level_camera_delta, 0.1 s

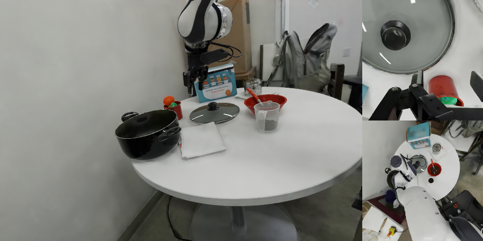R 22 198 760, -18 97 17, -71 -1 -70, 65. Camera 345, -9 39 92, 98 22 0

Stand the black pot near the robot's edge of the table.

R459495427495476491499
